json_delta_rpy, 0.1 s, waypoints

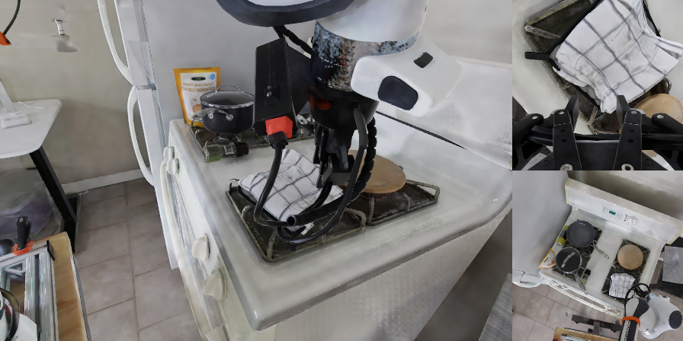R 509 -162 143, 26 25 -93, 56 75 35, 45. Camera 225 -367 343, 51 68 -52, 81 -58 4

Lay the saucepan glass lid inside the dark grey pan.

{"arm": {"position": {"x": 0.0, "y": 30.3, "z": 47.7}, "rotation": {"roll": -1.7, "pitch": -0.2, "yaw": 1.0}}}
